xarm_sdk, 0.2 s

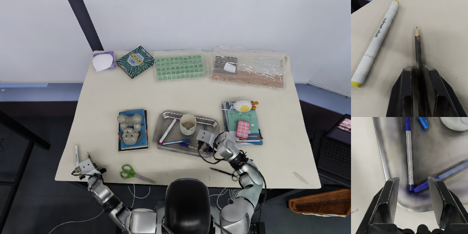R 325 -87 62, 16 40 -90, 93 -37 0, 34. L 250 440 9, 71 43 -56, 52 -86 0, 13. Camera -29 23 1052, 45 3 -89, 2 -100 -2
right.set_servo_cartesian([325.0, -87.4, 62.2, 179.8, -25.8, 68.3])
right.set_gripper_position(358)
left.set_servo_cartesian([250.3, 440.4, 9.3, -179.9, -55.8, 31.0])
left.set_gripper_position(138)

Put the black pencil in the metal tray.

right.set_servo_cartesian([298.3, -107.3, 70.8, 179.7, -25.1, 70.0])
left.set_servo_cartesian([250.5, 438.0, 6.0, -180.7, -55.2, 31.6])
left.set_gripper_position(47)
